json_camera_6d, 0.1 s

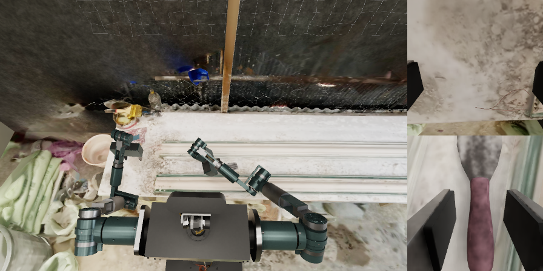R 83 186 1363, 50 34 79, 20 84 -50, 35. L -407 130 1315, 3 48 87, 100 4 -6, 80. Camera 1325, -2 -50 -86
{"right": {"position": [0.083, 0.186, 1.363], "rotation": [0.840, -0.411, -0.355, 0.204, 0.844, -0.496], "gripper": 0.035}, "left": {"position": [-0.407, 0.130, 1.315], "rotation": [0.068, -0.874, 0.481, 0.997, 0.044, -0.061], "gripper": 0.080}}

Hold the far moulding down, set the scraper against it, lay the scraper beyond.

{"right": {"position": [0.083, 0.192, 1.373], "rotation": [0.839, -0.415, -0.353, 0.207, 0.843, -0.497], "gripper": 0.034}, "left": {"position": [-0.407, 0.130, 1.315], "rotation": [0.068, -0.874, 0.482, 0.997, 0.044, -0.061], "gripper": 0.080}}
